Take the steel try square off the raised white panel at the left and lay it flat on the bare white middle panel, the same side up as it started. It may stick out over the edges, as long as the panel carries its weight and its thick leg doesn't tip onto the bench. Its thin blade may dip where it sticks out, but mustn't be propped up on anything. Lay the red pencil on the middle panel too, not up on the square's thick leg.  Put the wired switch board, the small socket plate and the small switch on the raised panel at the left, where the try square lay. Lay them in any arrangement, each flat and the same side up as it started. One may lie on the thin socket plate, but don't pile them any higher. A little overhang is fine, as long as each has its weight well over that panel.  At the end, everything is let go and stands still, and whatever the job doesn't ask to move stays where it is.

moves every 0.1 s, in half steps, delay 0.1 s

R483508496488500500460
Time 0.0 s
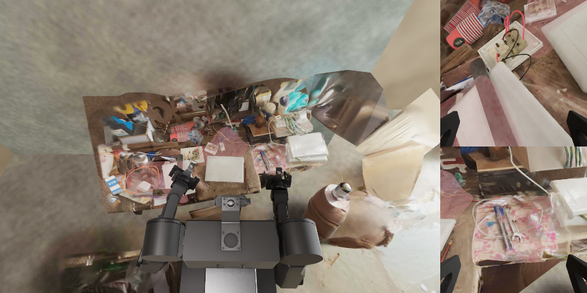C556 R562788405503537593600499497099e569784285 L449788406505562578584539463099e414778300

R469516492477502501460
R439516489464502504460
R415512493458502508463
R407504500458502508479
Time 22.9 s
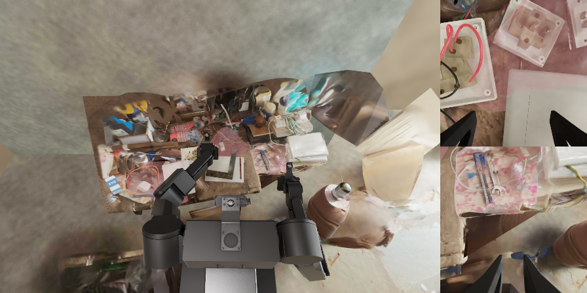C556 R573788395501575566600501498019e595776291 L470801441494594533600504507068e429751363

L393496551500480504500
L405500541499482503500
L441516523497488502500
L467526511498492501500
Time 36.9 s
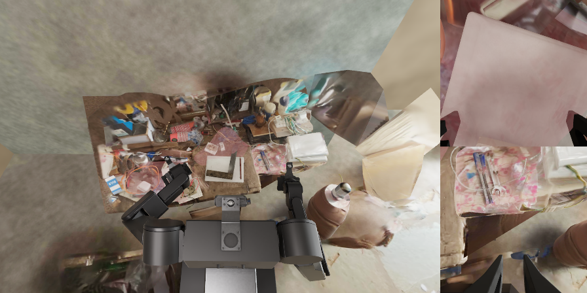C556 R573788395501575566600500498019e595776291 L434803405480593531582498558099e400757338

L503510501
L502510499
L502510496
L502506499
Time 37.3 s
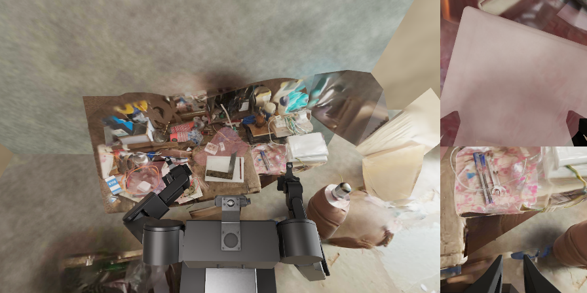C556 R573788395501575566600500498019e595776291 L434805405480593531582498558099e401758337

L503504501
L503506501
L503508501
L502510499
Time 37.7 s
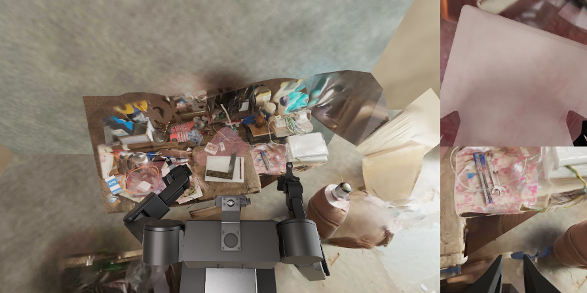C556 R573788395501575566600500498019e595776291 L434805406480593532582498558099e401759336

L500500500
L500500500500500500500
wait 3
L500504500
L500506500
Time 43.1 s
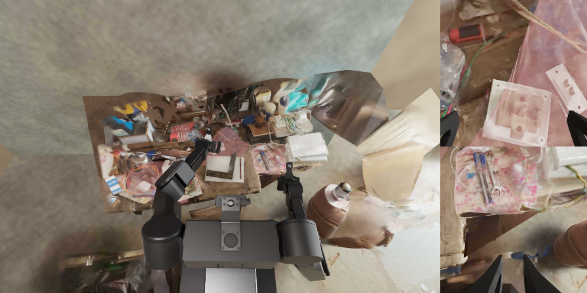C556 R573788395501575566600500498019e595776291 L478807460514580558597500477100e433745369

L504508495
L507504496e503510493
L510504496
L511506495
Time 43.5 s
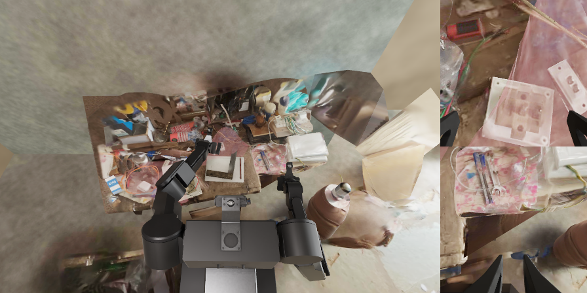C556 R573788395501575566600500498019e595776291 L478809460513581558597502476100e434745369

L506500498
hold
hold
hold
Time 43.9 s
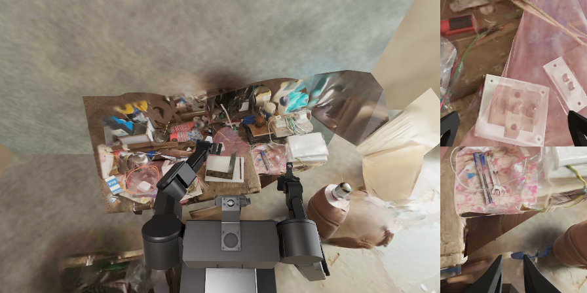C556 R573788395501575566600500498019e595776291 L479809459514581557597500476100e435746369

hold
hold
hold
hold
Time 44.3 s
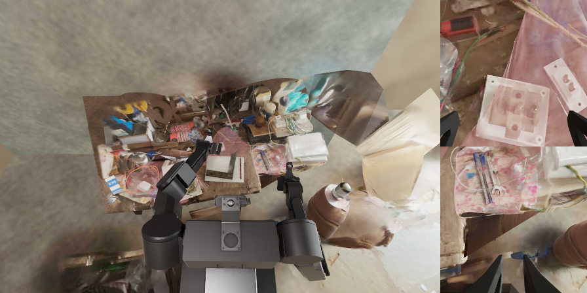C556 R573788395501575566600500498019e595776291 L479809459514581557597500476100e435746369

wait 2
L500506500500502500494
L499512498500502500494
L494514499
L495518496
L499518498
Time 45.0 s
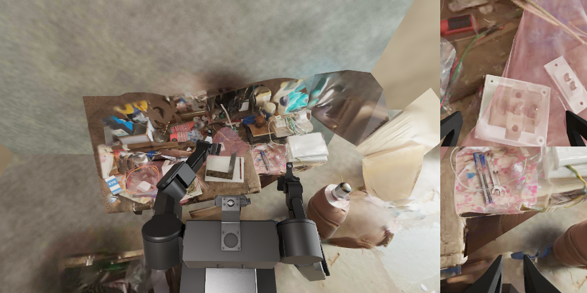C556 R573788395501575566600500498019e595776291 L478810459515580557597500475094e435746369

L503516498
L503516498
L503516498
L501516497
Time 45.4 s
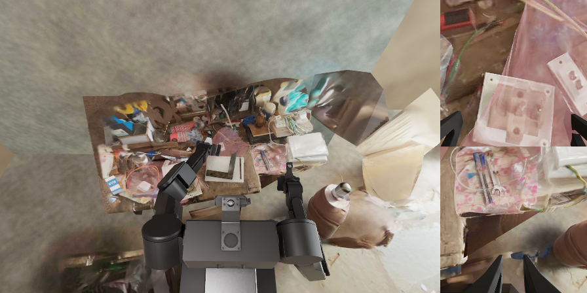C556 R573788395501575566600500498019e595776291 L478813459515580558597500475094e436746369

L502512499
L502510499
L503510498
L504508500
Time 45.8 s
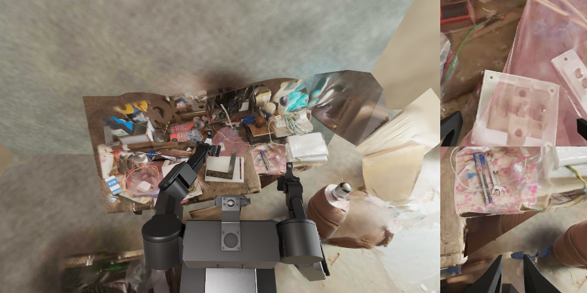C556 R573788395501575566600500498019e595776291 L478814459514581557597500475094e437747369

L504510500
L503510498
L502508499
L503508501
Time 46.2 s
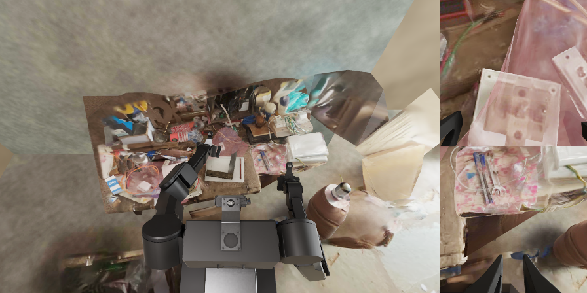C556 R573788395501575566600500498019e595776291 L478816459515581557597500475094e437747369

L502510499
L503512498
L502512496
L500500500500500500500
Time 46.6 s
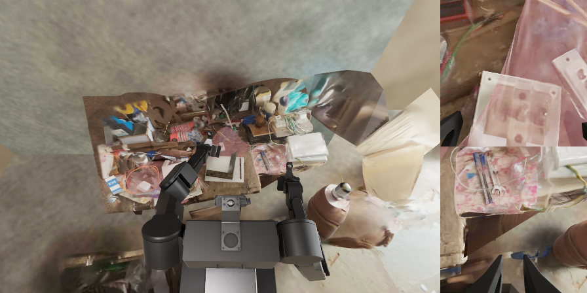C556 R573788395501575566600500498019e595776291 L478816460515580558597500475094e438746369

hold
hold
hold
L502502499500500500460
L502502499500500500460
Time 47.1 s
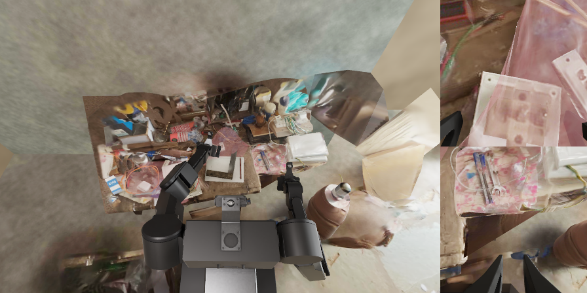C556 R573788395501575566600500498019e595776291 L478816460515580558597500475079e438746369

L500502500500500500460
L500500500500500500460
L500500500500500500460
L500500500500500500460
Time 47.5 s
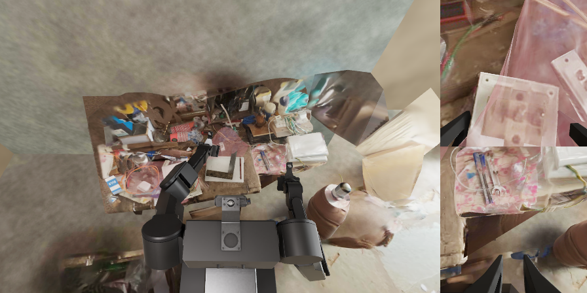C556 R573788395501575566600500498019e595776291 L478816460515580558597500475077e438746369

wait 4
L500488500
L500476500
L501462502
L501456502
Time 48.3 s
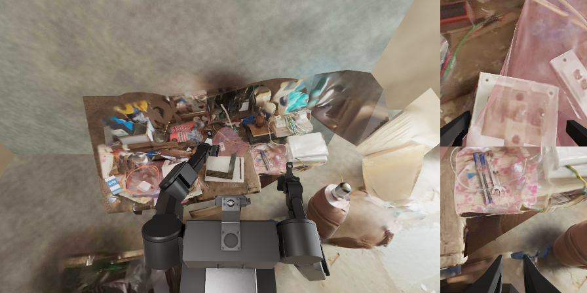C556 R573788395501575566600500498019e595776291 L478813459514581557597500476077e435747368

L499442491
L499432479
L480422465503492498490
L465414456503480498490
